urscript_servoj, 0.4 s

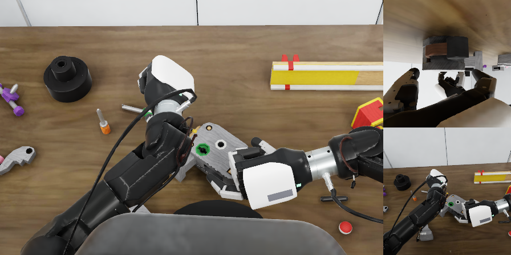R joints -50 -38 77 12 -112 3 -53, 415 -33 57, 67 55 -50, -64 77 0, 92, tips -5 81 187, -4 193 181, -14 122 115, -33 124 111, -52 127 109. L joints -32 6 -40 13 101 18 -57, 555 117 32, 20 46 -87, 95 -32 5, 33, tips 9 116 181, 8 168 177, 17 123 114, 36 124 110, 55 127 108. Camera -5 -6 864, 52 5 -85, 0 -100 -6
servoj([-0.8696, -0.6643, 1.3400, 0.2011, -1.9527, 0.0529, -0.9248]) # right
rq_move(31) # right
set_thumb([-0.005, 0.081, 0.187]) # right
set_index([-0.004, 0.193, 0.181]) # right
set_middle([-0.014, 0.122, 0.115]) # right
set_ring([-0.033, 0.124, 0.111]) # right
set_little([-0.052, 0.127, 0.109]) # right
servoj([-0.5580, 0.0997, -0.6947, 0.2296, 1.7698, 0.3219, -0.9892]) # left
rq_move(176) # left
set_thumb([0.009, 0.116, 0.181]) # left
set_index([0.008, 0.168, 0.177]) # left
set_middle([0.017, 0.123, 0.114]) # left
set_ring([0.036, 0.124, 0.110]) # left
set_little([0.055, 0.127, 0.108]) # left

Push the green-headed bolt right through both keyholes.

rq_move(20) # right
set_thumb([-0.005, 0.082, 0.187]) # right
set_index([-0.004, 0.192, 0.181]) # right
servoj([-0.5117, 0.0506, -0.5894, 0.2886, 1.8457, 0.2448, -0.9141]) # left
rq_move(156) # left
set_index([0.008, 0.167, 0.177]) # left
